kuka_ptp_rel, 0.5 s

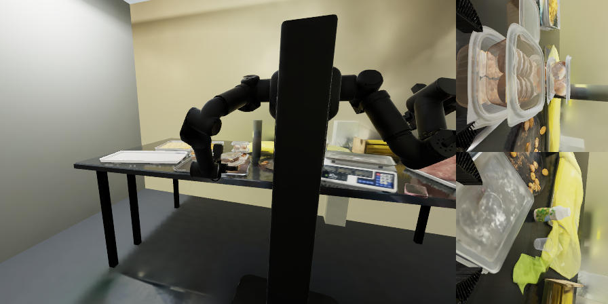R joints 26 -24 -73 -151 -9 74 86, 269 -440 287, 75 33 -57, 38 -92 -3, 105. L joints 65 21 13 -102 30 -41 -11, 188 399 37, 97 -2 -23, -1 -100 1, 105. Camera -950 10 391, 93 32 -21, 32 -95 1

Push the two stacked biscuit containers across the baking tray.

L: PTP_REL {A1 -1.28, A2 6.22, A3 3.58, A4 7.47, A5 11.09, A6 -1.81, A7 -7.30}
